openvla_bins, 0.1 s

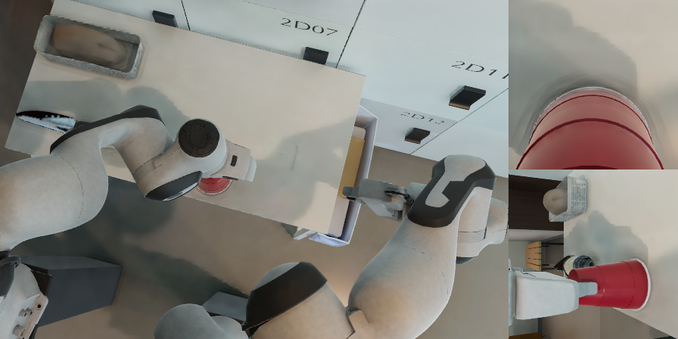R 192 49 1136, -90 -17 41, 36 24 90, 26. L -97 -8 1252, -1 16 99, 97 24 -3, 62. Camera 1346, 0 -16 -99

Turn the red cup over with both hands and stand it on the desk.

128 128 128 128 128 128 85 128 128 128 128 128 128 202
